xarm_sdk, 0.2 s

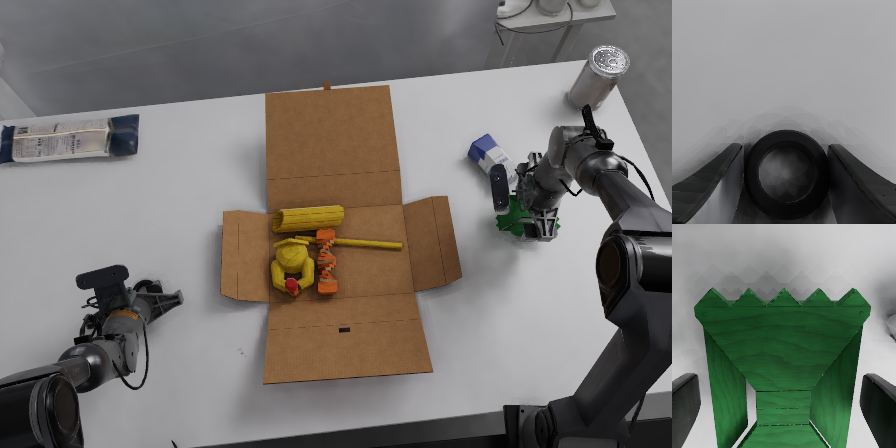R 372 -367 43, 4 0 -100, 99 -16 4, 89. L 323 338 13, 69 7 -72, 13 -99 2, 43. Camera -2 3 875, 43 -3 -90, -12 -99 -3
right.set_servo_cartesian([371.5, -366.9, 42.9, 177.5, -0.4, 80.5])
right.set_gripper_position(718)
left.set_servo_cartesian([323.2, 337.5, 13.3, 178.2, -43.7, 8.8])
left.set_gripper_position(348)

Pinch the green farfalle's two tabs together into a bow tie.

right.set_servo_cartesian([372.4, -366.8, 41.0, 177.2, -0.4, 80.5])
right.set_gripper_position(711)
left.set_servo_cartesian([323.3, 337.5, 13.3, 178.2, -43.8, 8.8])
left.set_gripper_position(0)
